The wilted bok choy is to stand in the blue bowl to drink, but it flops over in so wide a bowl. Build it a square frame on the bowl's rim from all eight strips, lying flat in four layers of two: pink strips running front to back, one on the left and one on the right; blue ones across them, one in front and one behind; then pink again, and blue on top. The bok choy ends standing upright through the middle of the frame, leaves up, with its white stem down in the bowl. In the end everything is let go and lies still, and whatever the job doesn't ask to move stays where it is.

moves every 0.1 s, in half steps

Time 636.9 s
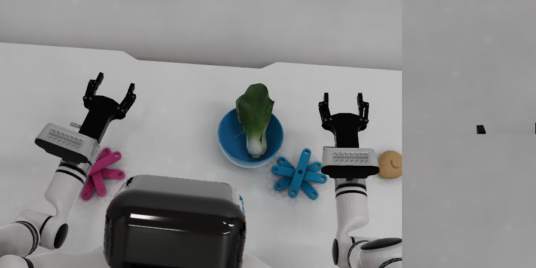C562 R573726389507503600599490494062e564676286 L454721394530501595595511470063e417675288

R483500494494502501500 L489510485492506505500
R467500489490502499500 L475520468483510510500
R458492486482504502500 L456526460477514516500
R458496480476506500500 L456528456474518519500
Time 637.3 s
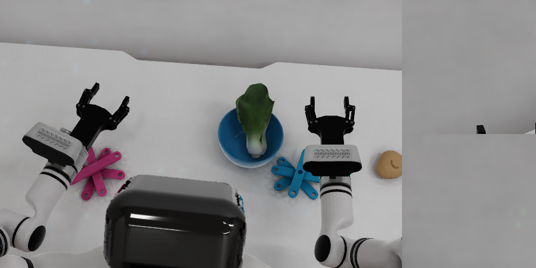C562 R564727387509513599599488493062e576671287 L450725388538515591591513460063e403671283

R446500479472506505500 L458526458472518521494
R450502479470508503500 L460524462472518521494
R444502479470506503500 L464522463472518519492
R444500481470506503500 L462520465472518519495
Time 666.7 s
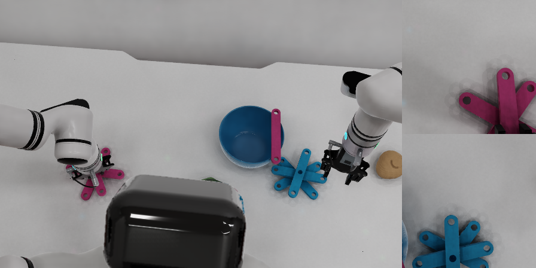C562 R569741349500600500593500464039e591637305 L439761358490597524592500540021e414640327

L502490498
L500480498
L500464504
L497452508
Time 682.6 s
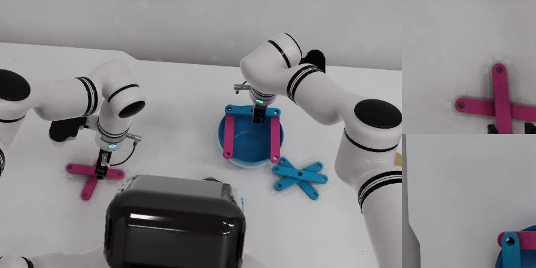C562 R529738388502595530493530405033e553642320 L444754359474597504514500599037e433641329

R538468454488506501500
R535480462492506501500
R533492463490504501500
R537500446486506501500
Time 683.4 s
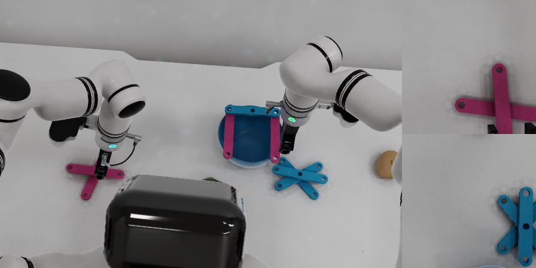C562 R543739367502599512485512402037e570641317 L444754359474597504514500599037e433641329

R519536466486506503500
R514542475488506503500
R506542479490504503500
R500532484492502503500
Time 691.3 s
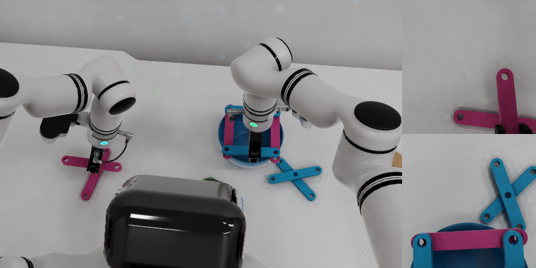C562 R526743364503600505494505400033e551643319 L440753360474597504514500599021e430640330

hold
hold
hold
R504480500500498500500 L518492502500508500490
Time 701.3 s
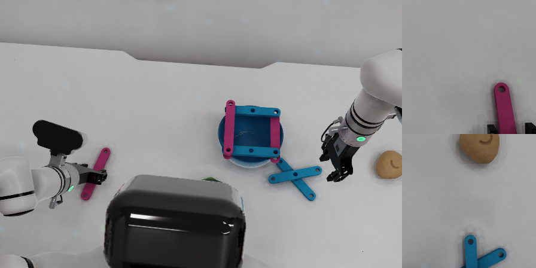C562 R562735350491600498521500402038e591639306 L438763360515587547595500469038e391657295

L504526504
L504512504502500500471
L502502502502502500471
L502500500500500500482
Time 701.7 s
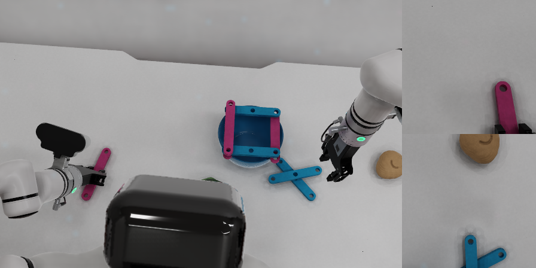C562 R562735350491600498521500402038e591639306 L439765361516586548595500469021e392659295

L500500500500500500489
L498500500500500500489
L498500500500500500489
L498490500
L498480500
L498464502
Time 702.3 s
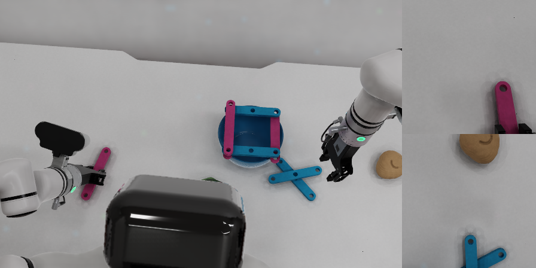C562 R562735350491600498521500402038e591639306 L439762360516587547595500469021e391658295

L498454502e481488488
L498468504e489496485
L496494498
L494502499
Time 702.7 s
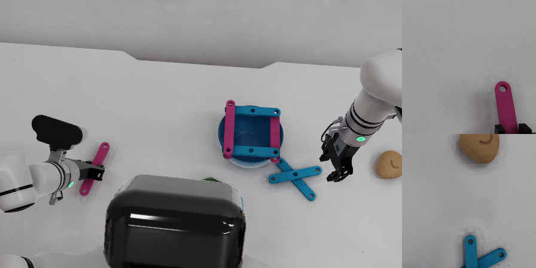C562 R562735350491600498521500402038e591639306 L439758361516586548595500469021e389656294

L496500500
hold
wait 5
L520490504
L539478506500498496490
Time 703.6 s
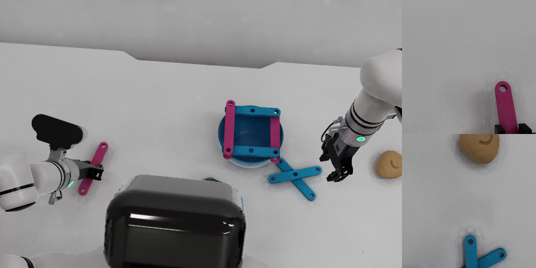C562 R562735350491600498521500402038e591639306 L440756361515587548595500470021e390657294

L565472510499498492490
L573474511499498492490
L575474511499498492490e533524513
L575476509499496492490e535526513
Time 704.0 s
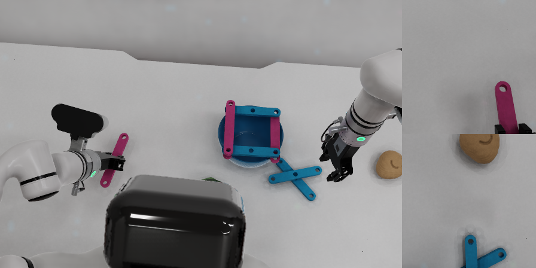C562 R562735350491600498521500402038e591639306 L452751363518586548596496472021e395659298

L577478507497494490490
L579474508497498490490
L555480507499500494490
L555482507499498494490
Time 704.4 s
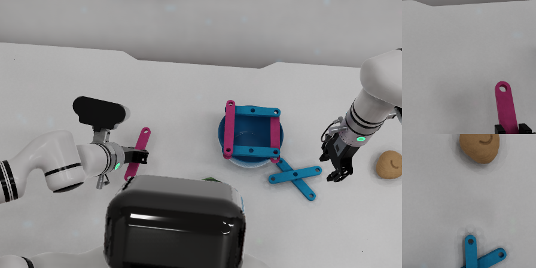C562 R562735350491600498521500402038e591639306 L464747365521586547596491474021e400661301

L563480508499494492490
L577474511499496488490
L553484505497498492490
L551484507499496494490
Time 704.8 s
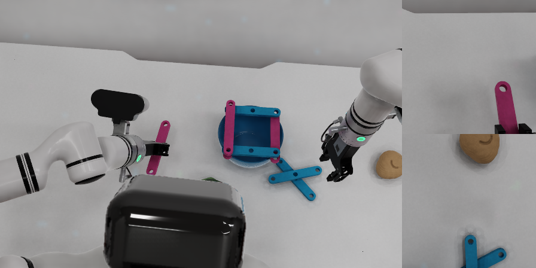C562 R562735350491600498521500402038e591639306 L476743367524585547596485478021e408663305

L561480508499494492490
L579474506499496488490
L553484505497498492490
L553484503497498494490
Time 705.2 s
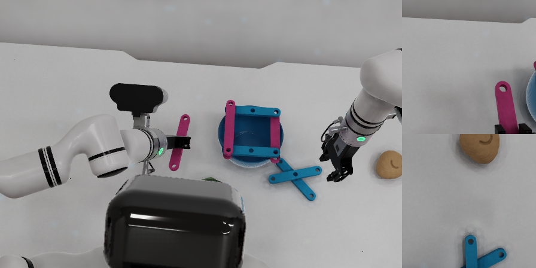C562 R562735350491600498521500402038e591639306 L487739368528584547596479481021e414665308

L561480508497496492490
L579476508499496490490
L553484505499496494490
L554488501497498494490e533482529
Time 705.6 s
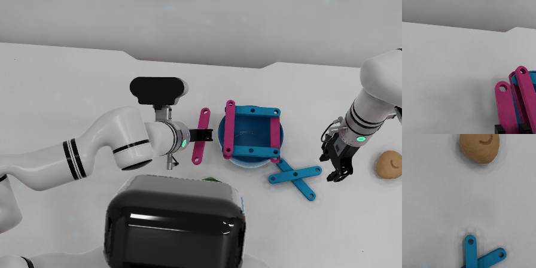C562 R562735350491600498521500402038e591639306 L499736370530583547595473485021e424664311

L563488508497496492490e540476534
L576480513501498492490
L553486505499498494490
L556492501499500492490
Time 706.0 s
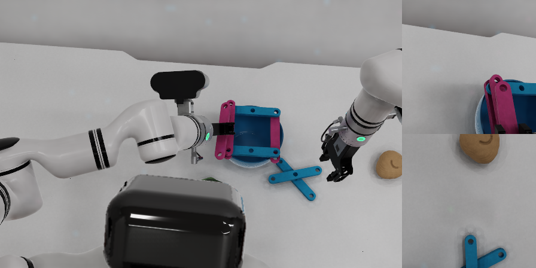C562 R562735350491600498521500402038e591639306 L510733372533582547594469488021e433661316

L565496508499496492490e548476521
L579494506497496492490e561468526
L557492507
L553498503499500494490
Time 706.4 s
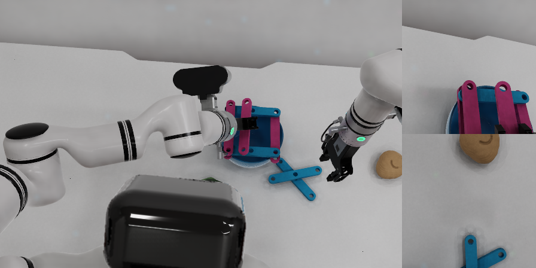C562 R562735350491600498521500402038e591639306 L522732374536581547593464491021e442657319

L557502505499498494490
L559502502499498494490e551474507
L550502499e545470510
L530498503
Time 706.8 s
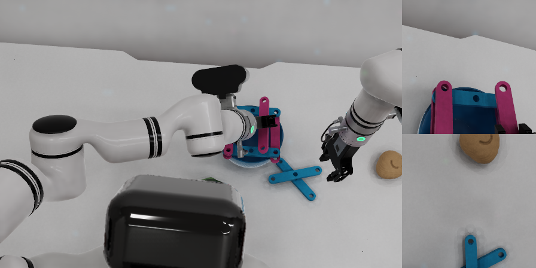C562 R562735350491600498521500402038e591639306 L531733376537580548592461492021e451653320

L522504500500500498490
L522512496
L520512498
L518510496e522484502
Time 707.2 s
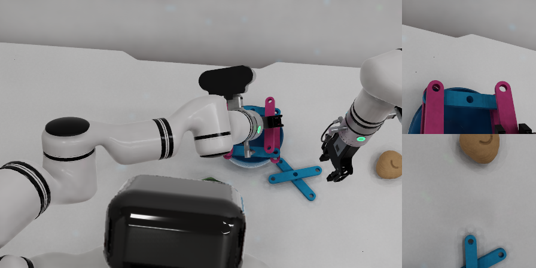C562 R562735350491600498521500402038e591639306 L535735376538580547592461493021e455653318

L516510496e520482504
L514504503502500498490
L512506503
L514508495
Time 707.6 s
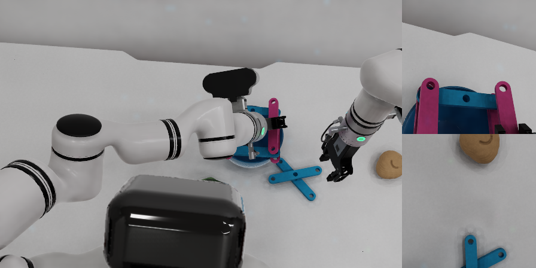C562 R562735350491600498521500402038e591639306 L537736377538579548591460493021e458651318

L510504495
L508502495e508490503
L506502495e506490503
L502496502
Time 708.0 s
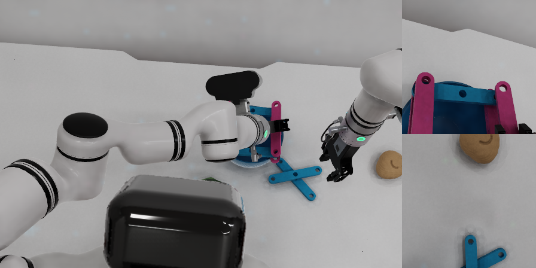C562 R562735350491600498521500402038e591639306 L538737375539579547591459493021e460650318

L498498504
hold
hold
hold
L500506500
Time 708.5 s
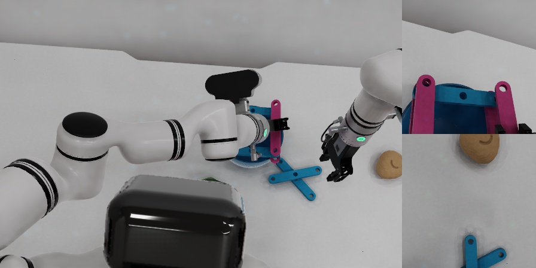C562 R562735350491600498521500402038e591639306 L538737376539579548591459493021e459650318

L498510502
L500512498
L502510496
L502506496498500500514
